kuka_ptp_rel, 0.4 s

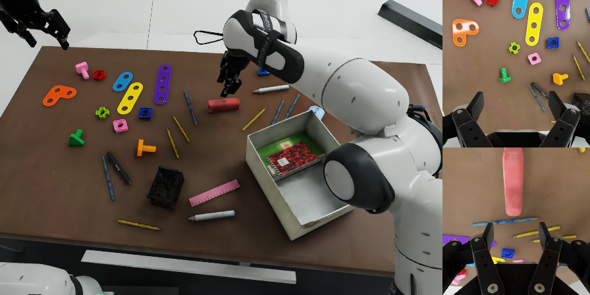R joints 20 43 9 -63 18 111 98, 649 32 120, -10 38 -92, -97 -25 0, 61. L joints -1 -1 4 -92 -1 93 9, 558 464 340, 3 -1 -100, -7 -100 1, 87. Camera -8 -38 847, 51 6 -86, 9 -100 -2

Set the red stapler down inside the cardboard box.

R: PTP_REL {A1 0.23, A2 1.88, A3 -0.05, A4 0.69, A5 -0.21, A6 0.88, A7 -0.55}
R: GRIP(60.6)
